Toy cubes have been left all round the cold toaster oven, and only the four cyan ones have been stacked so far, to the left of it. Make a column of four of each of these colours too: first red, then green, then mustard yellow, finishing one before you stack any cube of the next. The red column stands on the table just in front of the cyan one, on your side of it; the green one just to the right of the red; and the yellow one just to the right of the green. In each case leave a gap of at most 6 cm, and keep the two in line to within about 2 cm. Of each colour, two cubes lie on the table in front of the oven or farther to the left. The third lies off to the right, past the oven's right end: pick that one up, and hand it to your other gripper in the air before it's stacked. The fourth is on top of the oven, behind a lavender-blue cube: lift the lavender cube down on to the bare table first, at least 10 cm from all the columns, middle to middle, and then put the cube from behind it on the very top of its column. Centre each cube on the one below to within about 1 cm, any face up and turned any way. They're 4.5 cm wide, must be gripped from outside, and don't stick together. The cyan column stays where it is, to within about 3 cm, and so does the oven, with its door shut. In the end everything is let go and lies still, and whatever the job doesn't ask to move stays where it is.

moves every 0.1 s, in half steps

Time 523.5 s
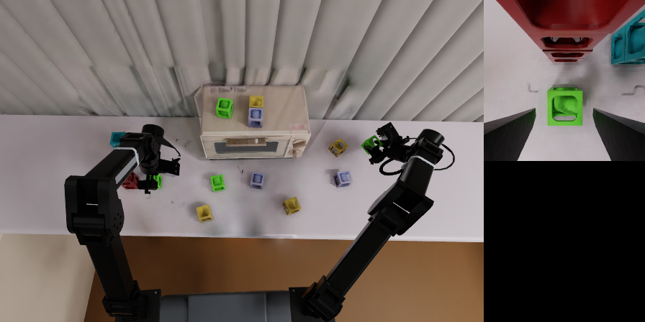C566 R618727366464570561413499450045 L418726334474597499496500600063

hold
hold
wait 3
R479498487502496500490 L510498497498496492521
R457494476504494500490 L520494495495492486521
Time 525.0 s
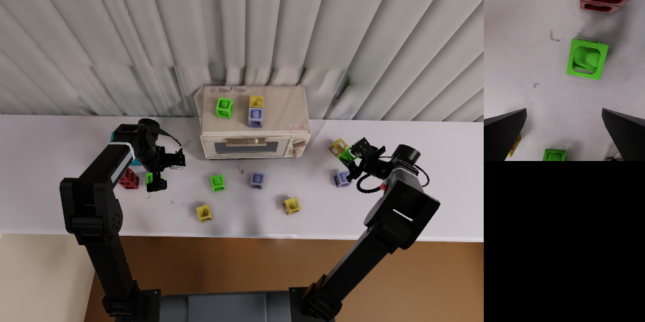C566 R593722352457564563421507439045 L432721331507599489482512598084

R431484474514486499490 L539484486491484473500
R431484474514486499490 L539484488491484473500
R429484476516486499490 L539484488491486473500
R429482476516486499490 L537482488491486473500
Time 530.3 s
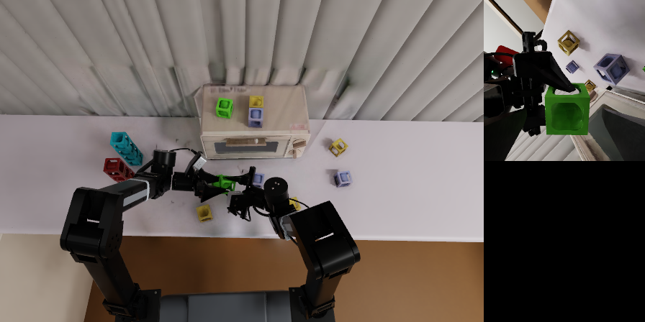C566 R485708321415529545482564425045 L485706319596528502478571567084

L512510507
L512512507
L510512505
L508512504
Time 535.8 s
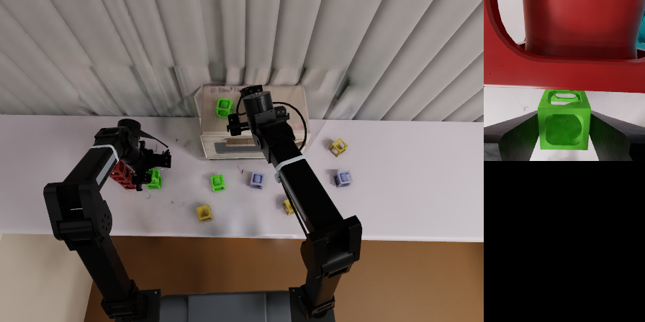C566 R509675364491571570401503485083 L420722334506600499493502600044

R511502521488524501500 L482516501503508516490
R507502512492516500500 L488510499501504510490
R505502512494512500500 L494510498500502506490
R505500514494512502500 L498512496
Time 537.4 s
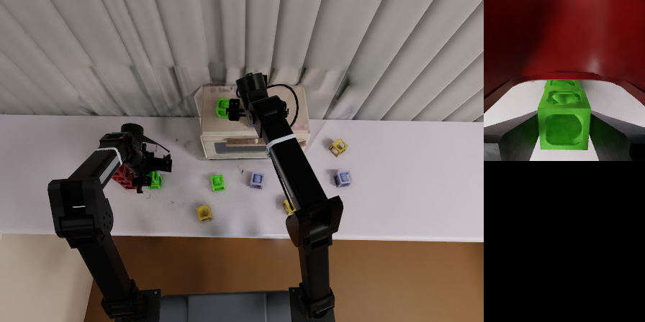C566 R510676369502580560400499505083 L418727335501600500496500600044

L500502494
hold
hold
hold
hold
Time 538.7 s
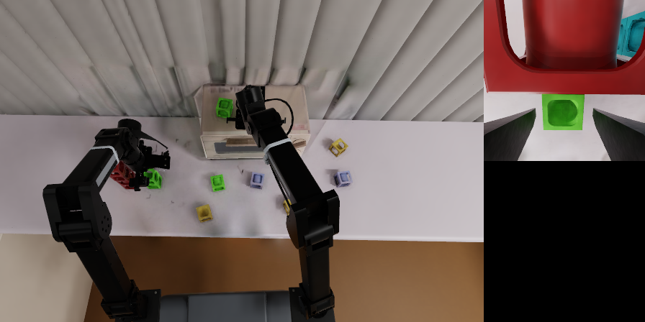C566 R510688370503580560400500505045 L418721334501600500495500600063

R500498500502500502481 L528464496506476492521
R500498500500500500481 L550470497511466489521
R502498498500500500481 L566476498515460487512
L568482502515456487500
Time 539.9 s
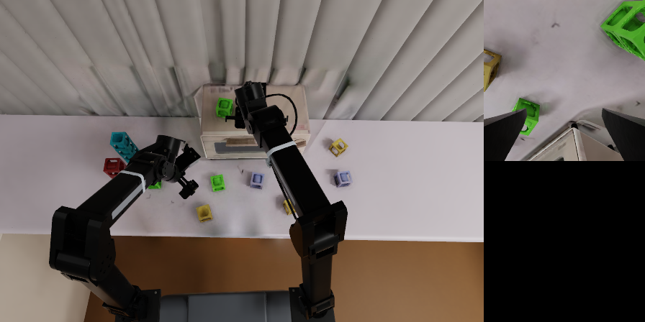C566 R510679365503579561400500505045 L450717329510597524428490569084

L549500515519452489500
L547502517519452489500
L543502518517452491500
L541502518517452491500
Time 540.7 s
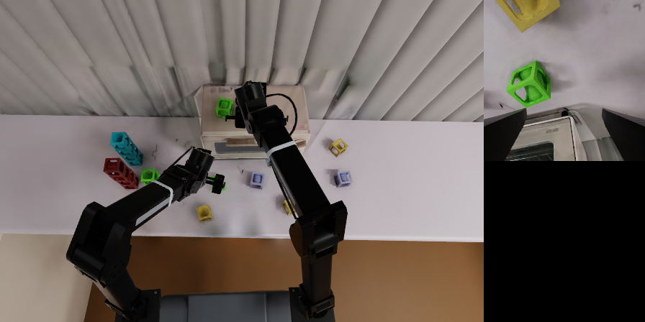C566 R510679365503579561400500505045 L466721330501592540402493519084

L515498519512468495500
L511496517512470495500
L511496519512470495500
L511496517510476495500
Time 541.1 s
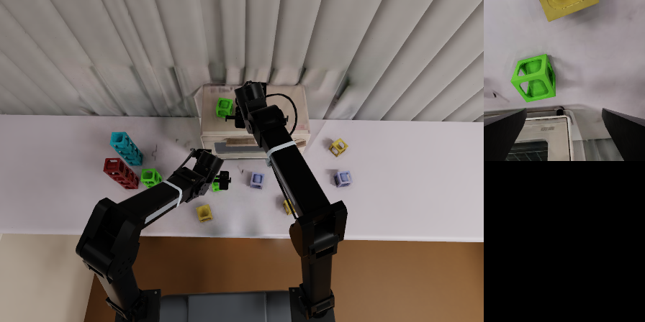C566 R510679365503579561400500505045 L468722331497590543400495503084

L509496517510478495500
L509496517512474495500
L511498515512474497500
L511496517510476497500
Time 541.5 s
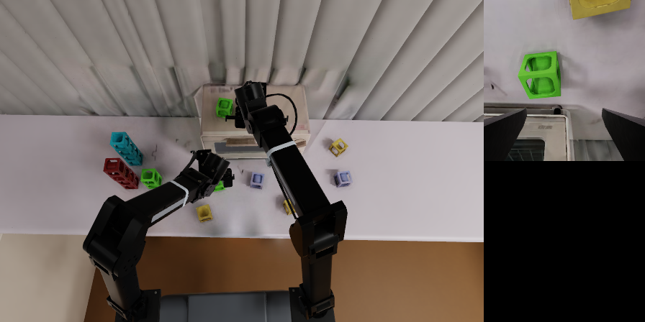C566 R510679365503579561400500505045 L471723332493589545401498488084

L507496516510478497500
L503496514510480497500
L501494510508486498500
L501492512506492500500
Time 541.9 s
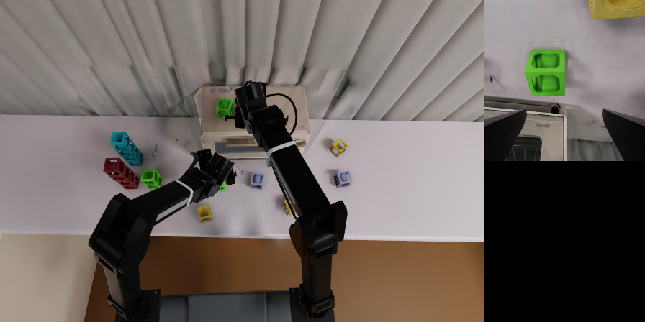C566 R510679365503579561400500505045 L472724333490588546402500479084

L499492510506496500500
L498494508
L498494508
L497490510506498500500
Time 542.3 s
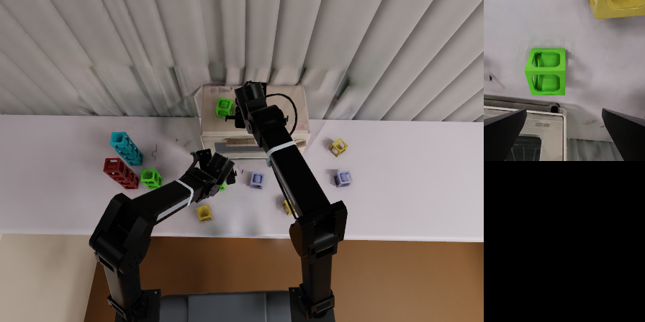C566 R510679365503579561400500505045 L472724333490588546402500478084

L500492508
L500494506
L500496504
hold
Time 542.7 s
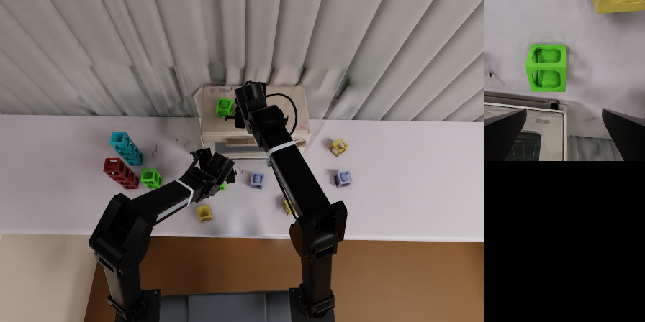C566 R510679365503579561400500505045 L472723334489587548403501477084

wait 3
R513502479500496500490 L515516491
R524506459500490502490 L529530482
R535502448500488502490 L533548478
R535498448504486504490 L525556481
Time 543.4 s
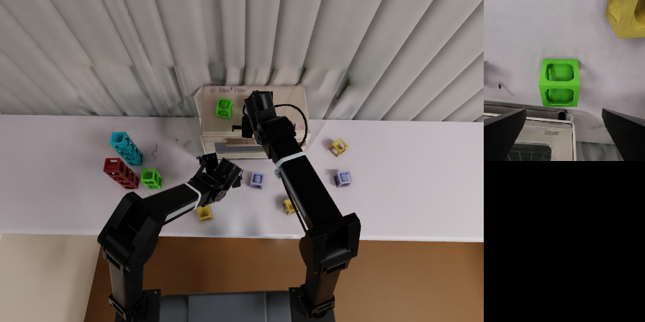C566 R515680357500580560400500501045 L476728331490587548402501478084

R535504446502484504490 L510556497
R535506446502484504490 L504554506
R535512446502484502490 L497546510500500500460
R535516448502484502490 L495536510500500502460
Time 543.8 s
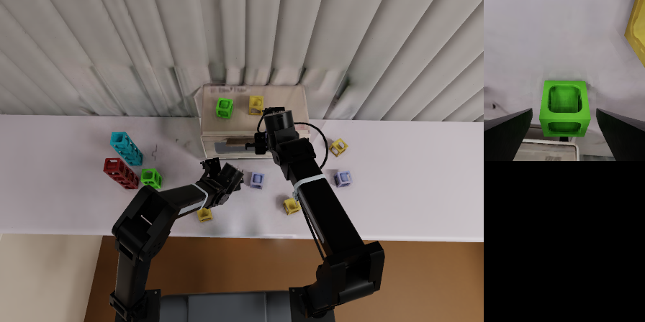C566 R522682347495580559400499494045 L478736332489587548403501477071

R533526454504484502490 L498520504500502500460
R532534458504484502490 L498512500498502502474
R528544466504486502490 L498508498498502502481
R524548473504488500490 L498508496498502502481
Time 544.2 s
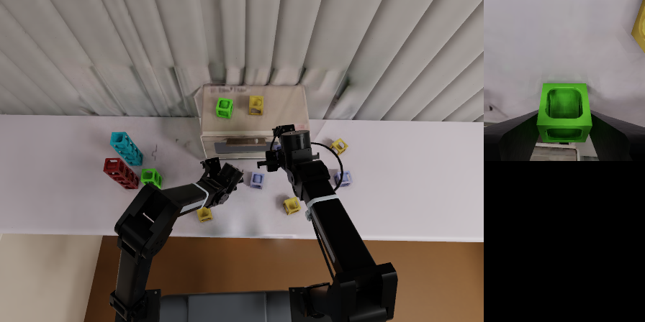C566 R530691337491580559401498486045 L477738333489586549403501477044

R519554483504490500490 L498508496498502502481
R515558491504490500490 L498506496
R512560497504492502490 L498482496
R510564501506494502490 L496458496
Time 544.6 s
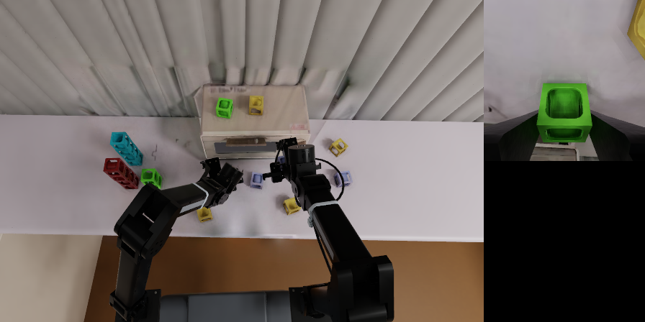C566 R534704335489581558402499483045 L477737333489587548403500478044

R508564502506496502490 L498436498
R506564504506496500490 L504426502
R504560506506496500490 L502456498
R504560506504496502490 L500482496
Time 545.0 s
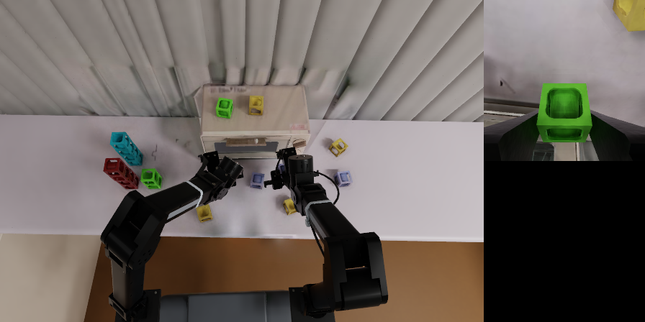C566 R535717334489580559402500482045 L477727333489587549403500478044

R502554506504496502490 L500498494
R500548506504496502490 L502496498
R498540506504496502490 L502496498
R498536504504496502490 L502496500
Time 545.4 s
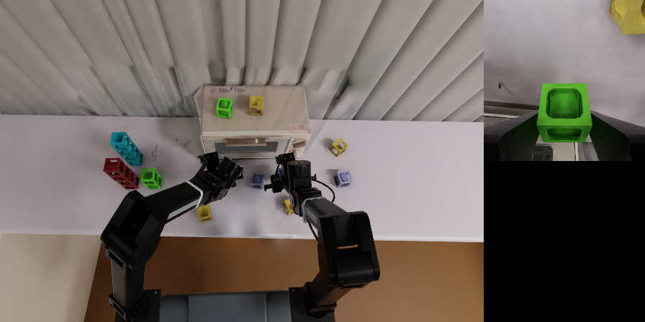C566 R536727335489580559402500481045 L477727333489587548402500478044

R498532502 L502496500
R498528500 L502496500
R498524502
R498522500
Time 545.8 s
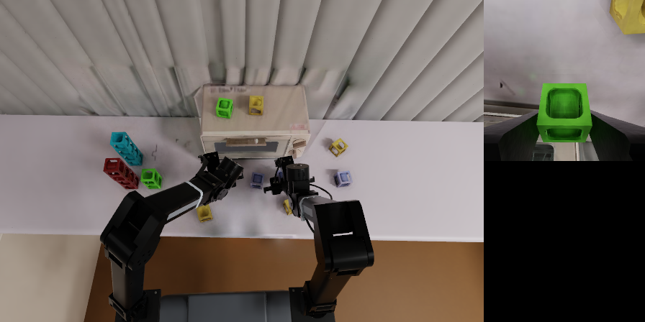C566 R536733335489580559402500481045 L477727332489587548402500478044

R498512500
R496510498
R496510500
R496510498
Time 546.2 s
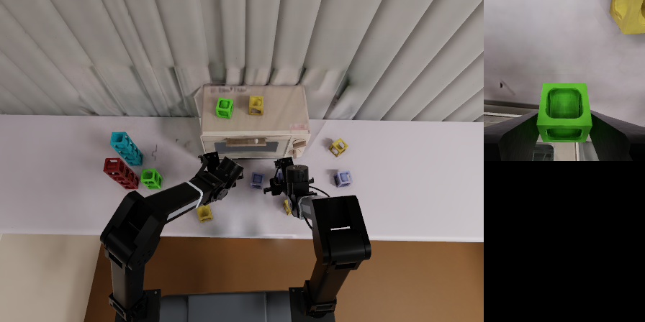C566 R536735336489579560402500481045 L477727332489587548402500478044

R496508498
R496510498
R496512496
R496512496
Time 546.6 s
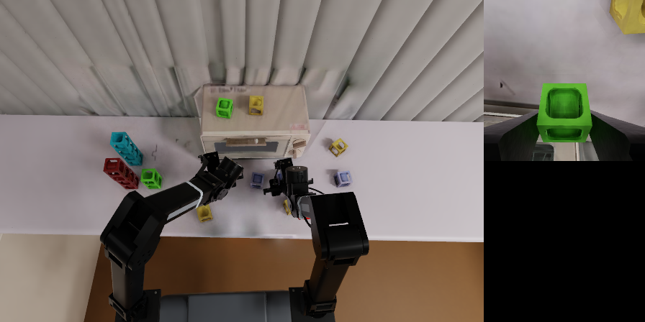C566 R536738336488579560402500481045 L477727332489587548402500478044

R496506496
R496502496
R496498498
R496500498
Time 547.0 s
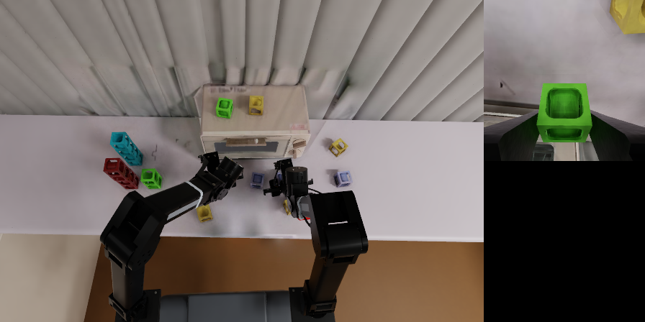C566 R536738336488579560402500481045 L477727332489587548402500478044

R496500496
R498500496
R500498498
hold
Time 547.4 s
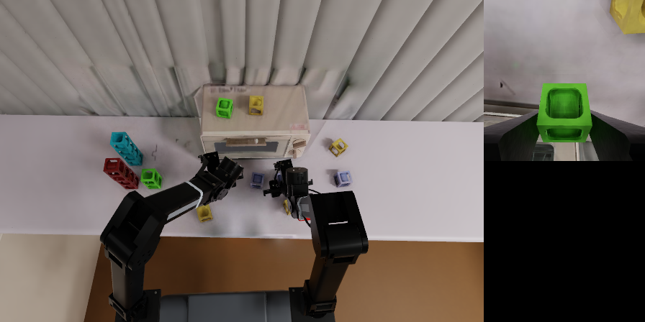C566 R536738335487579560402500480045 L477727332489587548402500478044

hold
hold
hold
R500500500500500500520 L478492501500492500490
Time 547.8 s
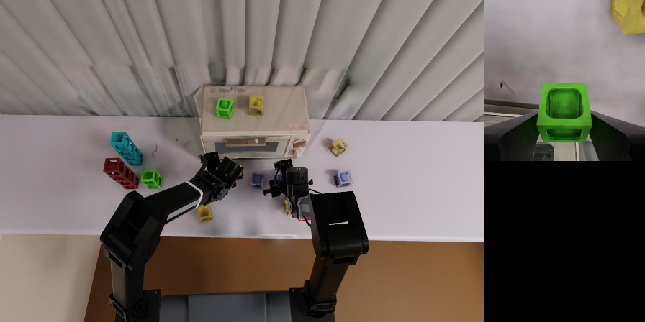C566 R536738335487579560402500479046 L477726332489587548403500478044

R500500500500500500520 L454482501500486502490
R500500500500500500515 L434476502500480502490
L426474502500478504490
R500482498 L426474500500478504490
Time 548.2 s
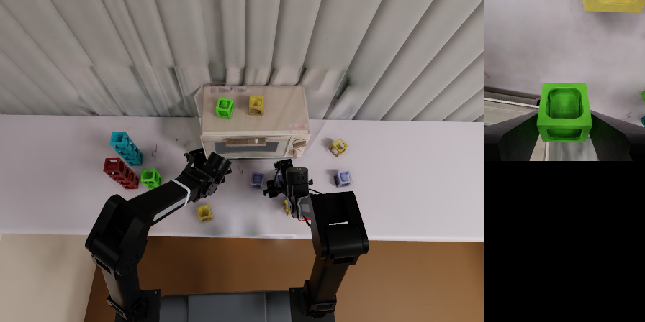C566 R536737335487579560402500479063 L466721333483587547406500466044

R500462498 L428474500502478502490
R500452494 L428474500500478502490
R502454492496498500500 L428474500500476502490
R510470470494498498521 L426476500500478504490
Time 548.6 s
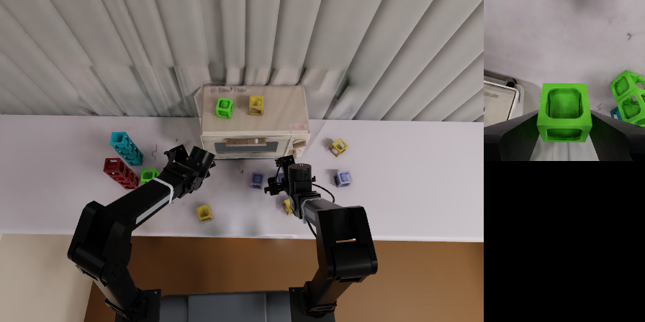C566 R536729335487578561402500479063 L454717333477587545411500455044

R515484453492496498521 L426478500500478502490
R518498437490494497512 L424480498500478502490
R518500437492494498500 L426480498500480502490
R515500443494494498500 L426482500500482502490
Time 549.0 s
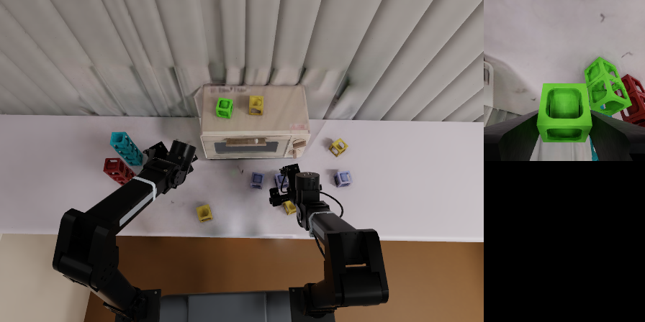C566 R539727324486581557403500476083 L439712334470586541419500442044

R515500449494494500500 L428484500498482502490
R512502457494494500500 L434490498498484500490
R510502461494494498500 L442492499498488500490
R508502464494496498500 L452494499500490498490
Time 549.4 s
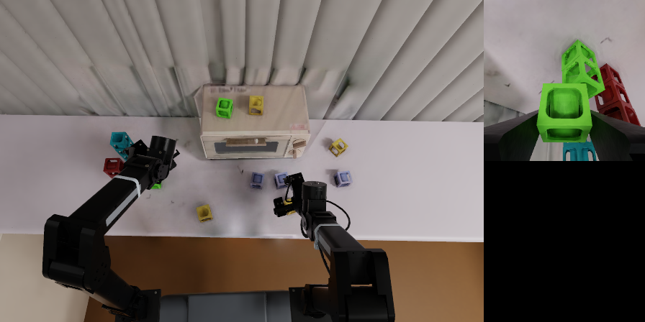C566 R542726316485583554404500473083 L426709334466586538426500433044

R508502466494496500500 L458498498498492498490
R508504468494496500500 L464502500498492498490
R508504472496494500500 L468508500498494498490
R505502476496496500500 L478514501498494498490
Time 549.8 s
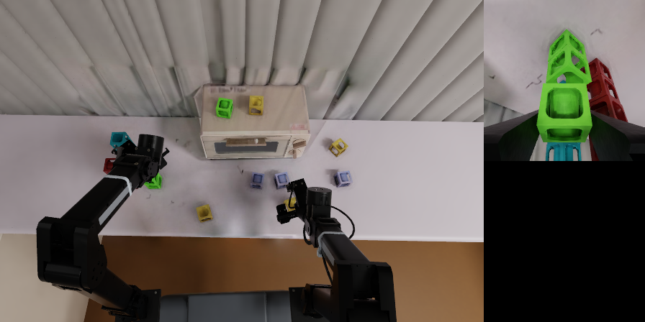C566 R544727311484584552404500471083 L420709334464586535430500429044

R503502478496496500500 L486520499498494498490
R501502486 L494516500
R503504486496496500500 L498516500
R503502488 L500516502
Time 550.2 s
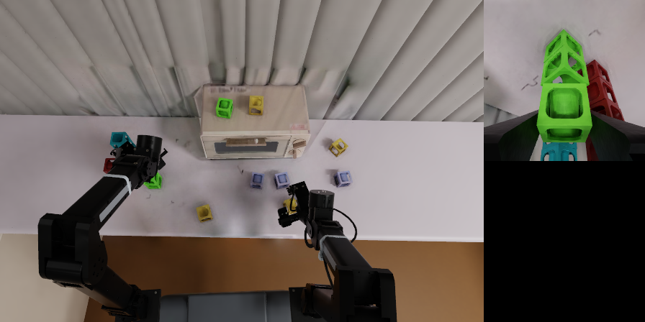C566 R544727308484585551405500470083 L419712334464587534431500428044

R501502488 L500516500
R501502488496498500500 L500514500
R501502488 L500516502
R501502488496496500500 L500518500
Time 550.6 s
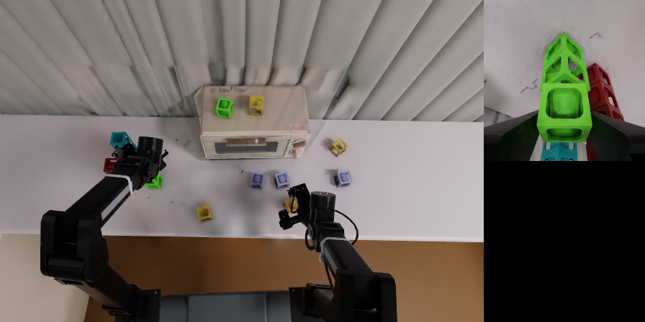C566 R545727307484585550405500469083 L419714334464587534431500428044

R501502488 L500516500
R501504490 L500510500
R500502494 L500506502
L500506500
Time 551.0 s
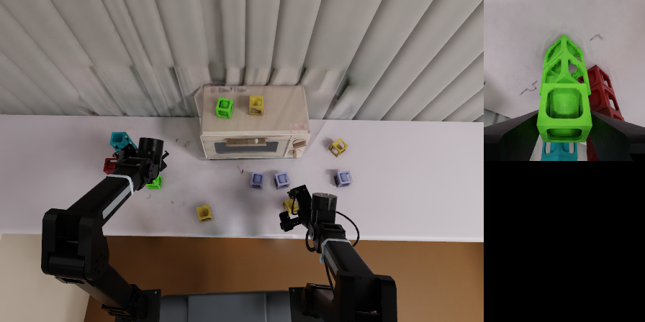C566 R545727305483586549405500468083 L419715334464587534431500428044

L500506500
L500504500
L500504500
L500504500
hold
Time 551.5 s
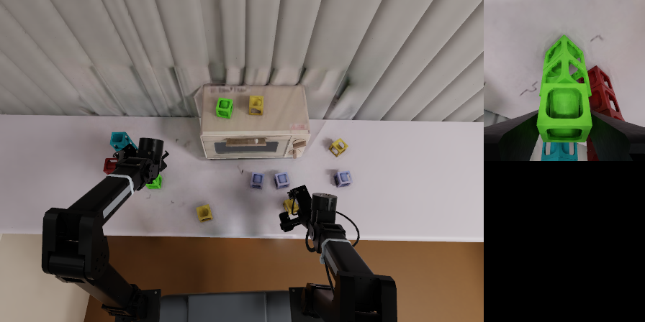C566 R545727305483586548405500467083 L419716334464587534431500428044

hold
hold
hold
R495518512 L500500500500500500520
R493538522 L500500500500500500520
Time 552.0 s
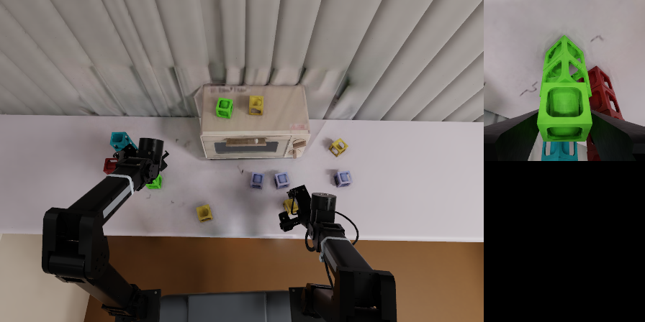C566 R545728305483586548406500467083 L419716334464587534431500428047

R490546530 L500500500500500500516
R492542534
R494532530502502498460 L500476498
R497524524502502498460 L500450498
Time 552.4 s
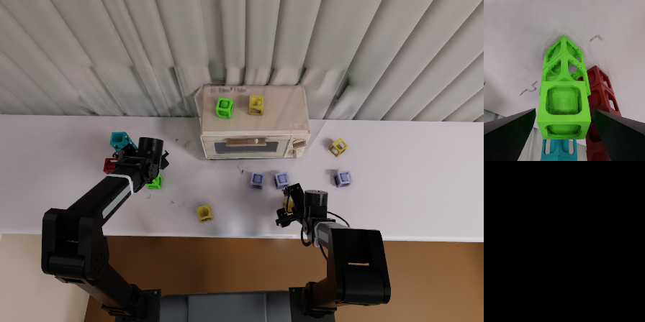C566 R543738310482586547406499467061 L419713334464587534431500428063

R499512514502502498460 L506436504502506502500
R502506506502502498474 L512440507502510502500
R502502502500502498481 L529450514500518502521
R502502500500502498481 L545452525502524502521
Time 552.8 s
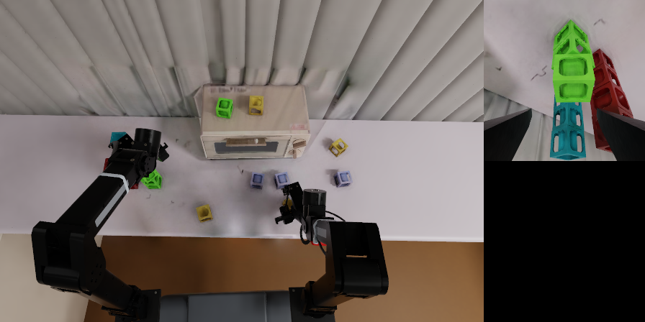C566 R543738312483586548406499467045 L422703337466586538427502432077

R502502498500502498481 L556456531504528502512
L558458531506528502500
R500478498 L558462533506528500500
R500454498 L558464535504528500500
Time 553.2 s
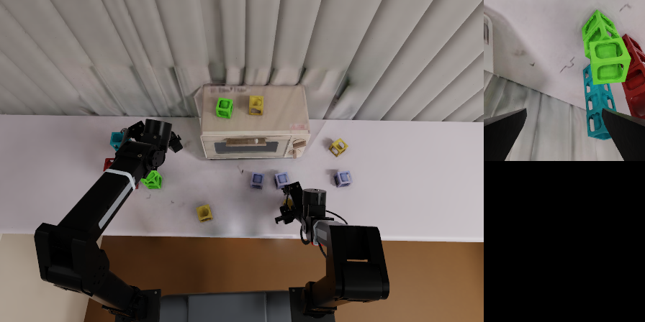C566 R543736312484586549405500467045 L432695344473584547417504445084

R500438498 L558464535506528500500
R500436496 L560464535506530502500
R500462492 L560466535506530502500
R500488494 L560466537506528500500
